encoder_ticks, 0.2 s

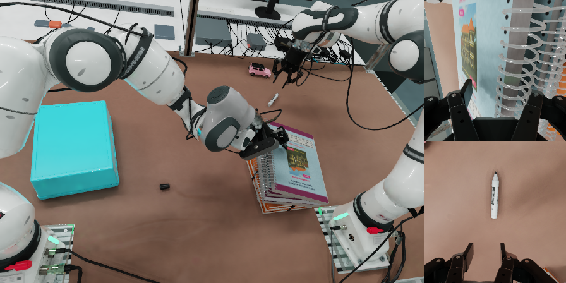R joints 19 27 -11 -100 19 119 38, 607 -375 143, -14 18 -97, -65 -76 -5, 44. L joints -31 48 -43 -106 7 185 125, 232 -241 156, -9 -74 -66, 7 66 -75, 64. Camera -251 201 865, 58 -23 -78, -14 -97 18
2264,2354,1925,907,2269,3400,2481,44,1694,2589,1563,836,2132,4157,3470,64

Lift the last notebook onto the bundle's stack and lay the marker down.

2279,2354,1913,914,2235,3390,2515,45,1681,2578,1574,823,2135,4167,3465,64
